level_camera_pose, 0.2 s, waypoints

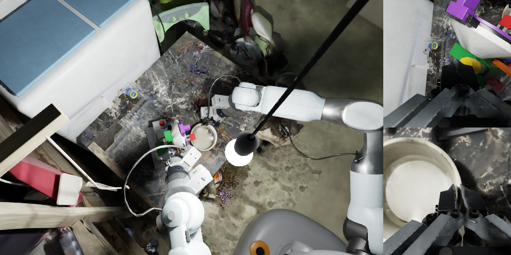R 46 1022 370, -50 87 -4, -10 0 100, 5. L -68 769 213, -17 64 75, 61 66 -43, 0. Camera 1099, 0 94 33, 100 0 0
R511755342450587496490500600005 L483692303483564575561566457000

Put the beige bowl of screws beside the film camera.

R509757338451587495489500599000
